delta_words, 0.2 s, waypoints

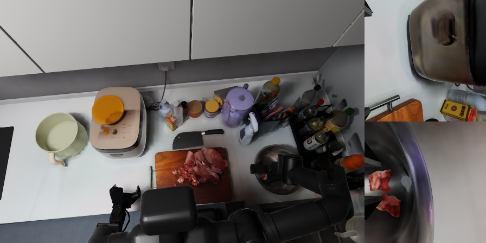R 438 1303 217, 0 100 0, 5 0 100, 40. L -292 1231 162, 3 57 82, 100 1 -5, 107. Camera 1342, -1 93 38, 100 1 0

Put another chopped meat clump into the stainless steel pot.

R left 1 up 20 open 1
